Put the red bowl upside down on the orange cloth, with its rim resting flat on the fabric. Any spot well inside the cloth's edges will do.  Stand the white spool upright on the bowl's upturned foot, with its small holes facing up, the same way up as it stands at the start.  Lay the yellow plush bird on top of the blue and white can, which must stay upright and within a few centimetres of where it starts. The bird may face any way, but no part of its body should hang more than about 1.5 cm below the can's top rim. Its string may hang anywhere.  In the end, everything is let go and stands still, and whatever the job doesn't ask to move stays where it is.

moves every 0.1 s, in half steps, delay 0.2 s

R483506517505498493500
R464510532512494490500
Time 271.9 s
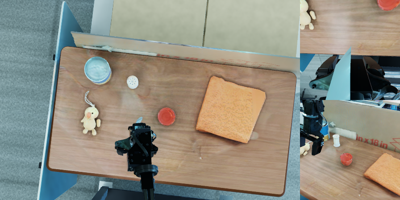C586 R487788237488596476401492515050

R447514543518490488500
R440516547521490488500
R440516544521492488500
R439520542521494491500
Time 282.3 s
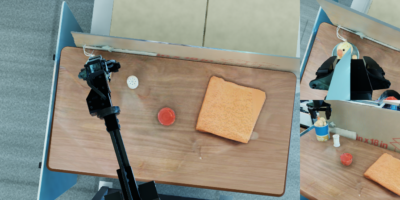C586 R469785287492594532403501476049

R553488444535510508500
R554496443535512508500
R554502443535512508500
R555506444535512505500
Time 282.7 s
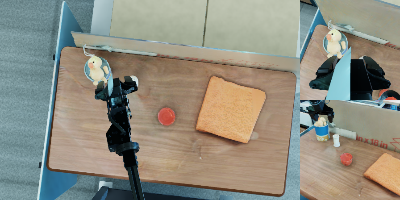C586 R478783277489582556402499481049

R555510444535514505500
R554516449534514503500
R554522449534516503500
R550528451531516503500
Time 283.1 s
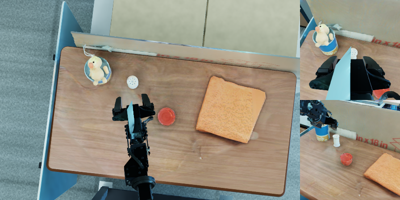C586 R489785267491564576401499489049

R547532454527514501500
R542536460524514501500
R538540461521514501500
R533542465517512499500
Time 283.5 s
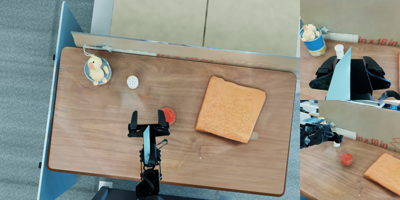C586 R498788260498542591400499499049

R532542469514512499500
R519528482507508499500
R516528485504506499500
R515522487512506498500
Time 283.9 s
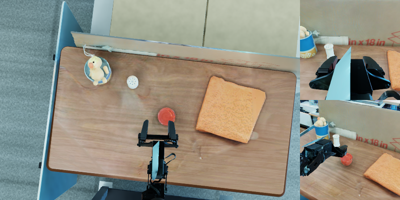C586 R503794255505530595400499505049

R515530483506506501500
R512528490504504499500
R509524495507504499500
R507524496504504499500
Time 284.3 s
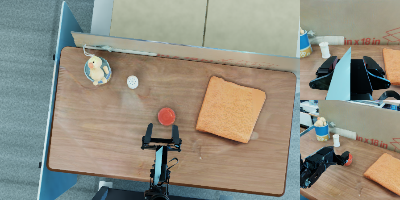C586 R506797254509520598400499509049

R507522496504502499500
R506516498
R504516502503502500500
R502514506507500499500
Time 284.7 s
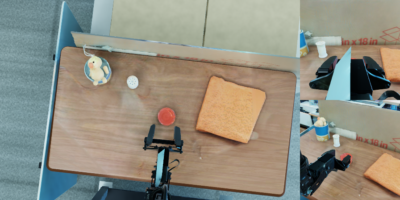C586 R507800253511516598401499511049

R503514503
R501508502
hold
hold
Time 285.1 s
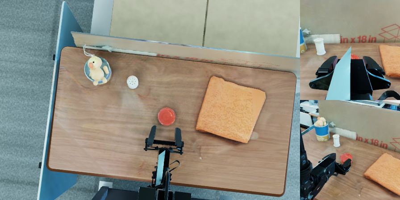C586 R508802252511514598401499511049

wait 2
R497516513
R498528520503498500500
R497526515
R499520514
R498514517
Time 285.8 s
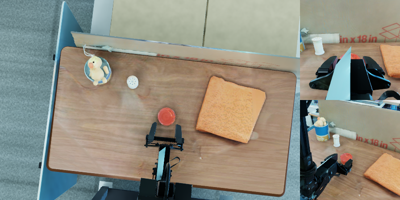C586 R508806255511513599401498511049

R497514518
R499514514
R496512511
R497510513500498500500
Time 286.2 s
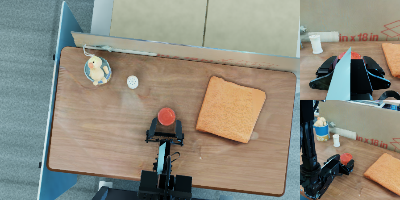C586 R508808258511512599401498511049

R497508513
R499508514
R499506508
R498504504498498501495
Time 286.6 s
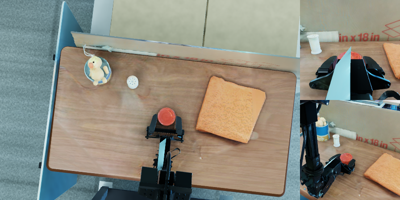C586 R509808261511510599401498511049

R497504500498498501495
R497502500500500500495
R497502500500500500495
R497502500498498501495
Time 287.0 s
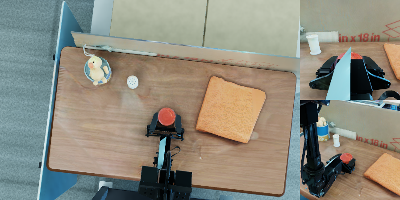C586 R509809261511510599401498511045

R497504500498498501495
R498504501498500501508
R498502501
R497502500
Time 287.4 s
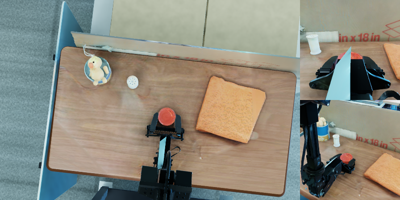C586 R509809261511510599401498511044

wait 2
R509480498500502500500
R520458496502506499500
R543454499495516504500
R561456499489522506500
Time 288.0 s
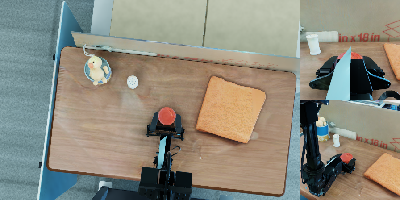C586 R510806262512510599401499513044

R550468498493518504500
R552470501494518505500
R562478503489520509500
R559476503495520507500
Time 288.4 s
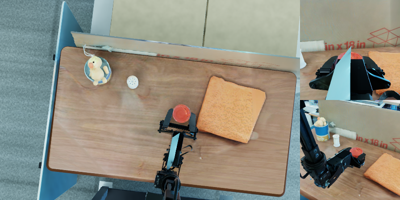C586 R519801262523520595403499524044

R562476503495522507500
R568484501490522510500
R560482500494518508500
R562488501494518508500
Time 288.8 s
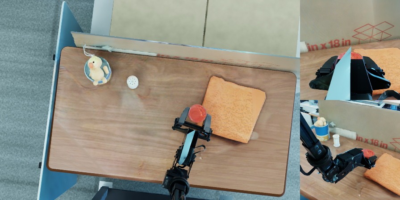C586 R532799262535529589407497537044

R569492503489522512500
R562490501492520509500
R554498500494516508500
R550510498490514510500
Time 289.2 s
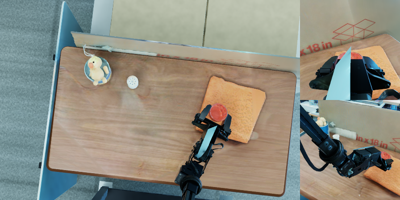C586 R544797263544537582413495549044

R538508500494512508500
R519506498521526542500
R503504500546542576500
R502502499552548586500
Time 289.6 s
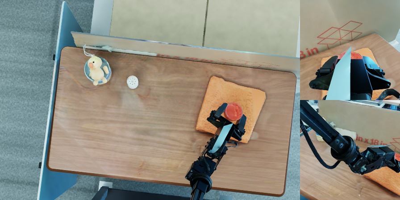C586 R551797263548542577422480559044

R502500499553546584500
R502502499551546585500
R502502499554546585500
R502502499552548586500
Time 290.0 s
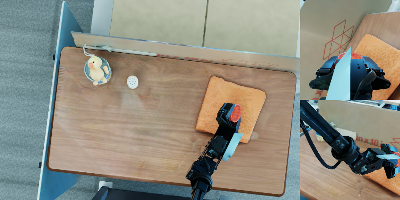C586 R551798263547542577477421557044

R502502499552548586500
R500500500553546584500
R500502500553546584500
R500502500554546585500
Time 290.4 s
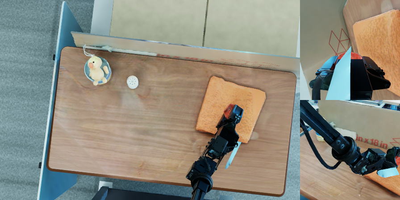C586 R551798262547542577547414518044

R500502500554546585500
R499502498551546585500
R499502498552548586500
R496516498531528554500
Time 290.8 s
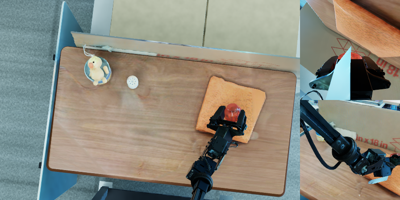C586 R551798262547542577587462468044

R493526498511508520500
R493532498503504510500
R493526498502504509500
R493522498504502507500
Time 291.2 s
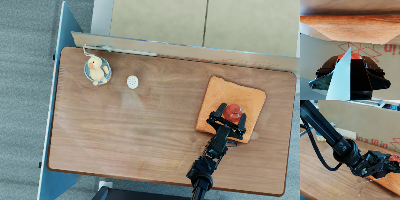C586 R551801263547542577587490452044

R496514498502502506500
R497514500501502504500
R500514503
R498518504504502505500
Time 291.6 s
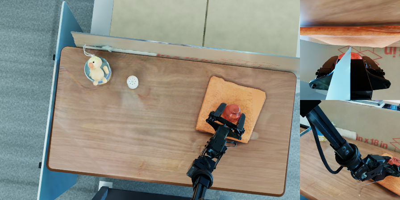C586 R551804263547542577587492451044

R498516501504502505500
R498510501
R497504500
hold
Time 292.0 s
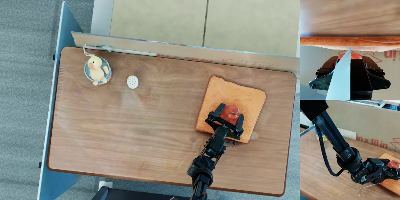C586 R551807263547542577587494450044

hold
hold
R498504501
R500508500
R502508499498500501514
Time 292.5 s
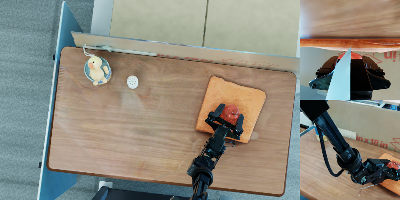C586 R551807263547542577586495450044

R502504499497500500506
hold
hold
hold
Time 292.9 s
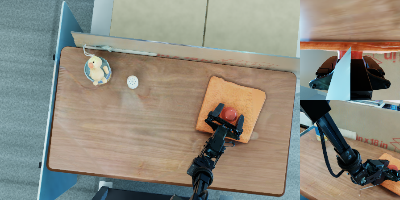C586 R551808262547542577586495450049

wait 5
R488480492
R477458485500496500500
R449438485501488502500
R420434488500480500500
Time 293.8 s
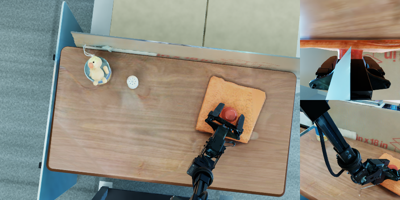C586 R551804262547541578586495450049

R411448498502476499500
R417464506504476499500
R421476505500478500500
R421484508500476500500
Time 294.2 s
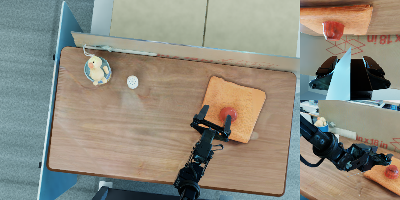C586 R536793262537539584592495462049

R419488512503474500500
R421494510500474500500
R420496513500474500500
R420500516500474500500
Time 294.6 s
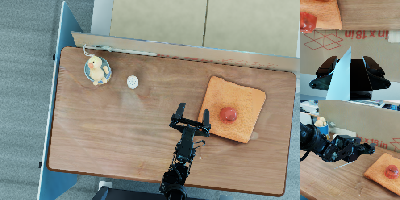C586 R522790265523538589597495477049

R423504516500474500500
R424506521501476502500
R425510525501476502500
R425514525500476500500
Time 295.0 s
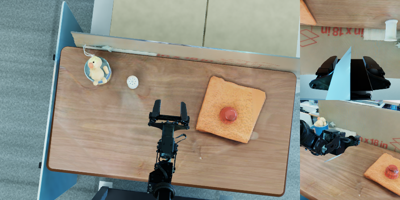C586 R507790267507539592600495494049

R435516525502480499500
R445520521500484500500
R458522519498488501500
R467518517501490502500
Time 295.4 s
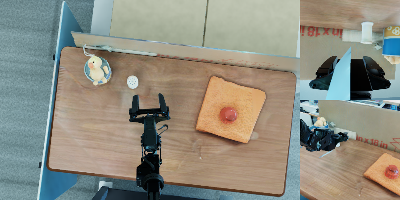C586 R494793272495538592600495508049

R472514513501492502500
R478514508500494500500
R485508504
R491508505
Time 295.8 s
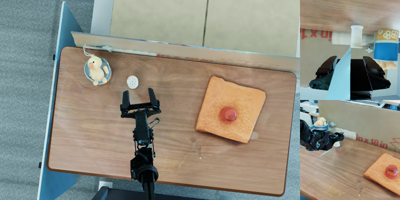C586 R489796275490538592599495513049

R492510506
R492512506500498500500
R492514506
R494514508
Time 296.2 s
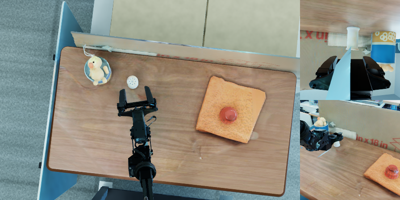C586 R488797276489538592599496514049

R494510505
R497504503
hold
hold
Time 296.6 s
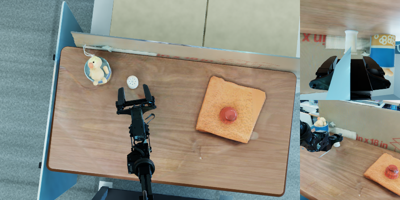C586 R487799277488538592599496515049

hold
R499508511
R496516521
R495516517
R497514513
R497512513
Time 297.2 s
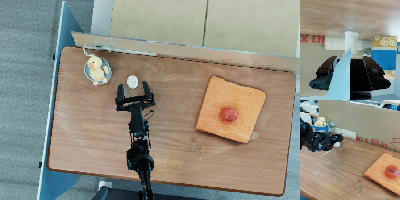C586 R487801280488537592599496515049

R497512513
R497512513
R498508507
R498508507498500501495
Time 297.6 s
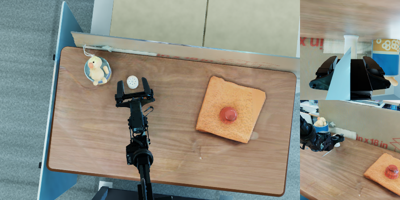C586 R486803283488537592599496515049

R499510508500500500495
R498510510500500500495
R498508504497500500495
R500502500500498500495
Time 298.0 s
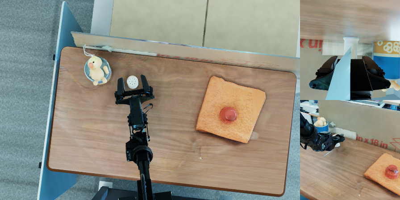C586 R486804284488537592599496515044

R499502498500498500495
R499502498500500500495
R502502499498500501495
R502502499498500501495
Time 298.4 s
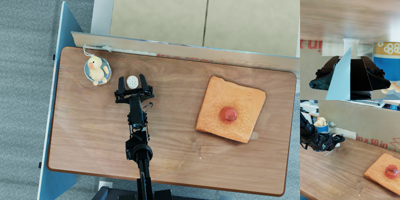C586 R486804285488537592599496515038

R502502499499500498495
R499500498499500498495
R500500500500500500495
R500500500500500500495
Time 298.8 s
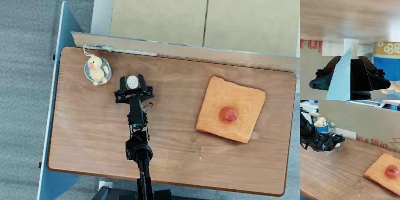C586 R486804285488537592599496515032

R500502500498500501495
R500504497498500501495
R499500498500500500495
R499502498499500498495
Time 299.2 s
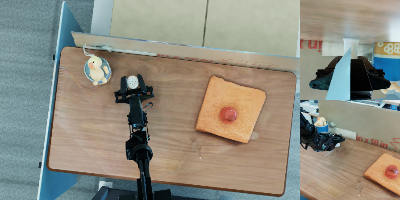C586 R486804285488537592599496515028

R499502498497500500508
hold
hold
hold
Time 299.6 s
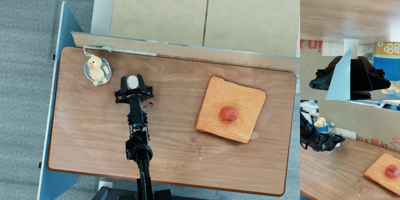C586 R486804285488537592599496515028

R512478496500502500500
R524456491500506500500
R543450483500512500500
R558452479501516502500
R571462473498520501500
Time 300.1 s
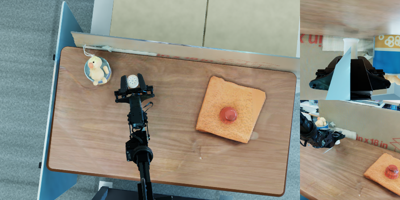C586 R488797285490535593599496513028

R547478482500512500500
R549482481500514500500
R559484475497518500500
R574476471498522501500
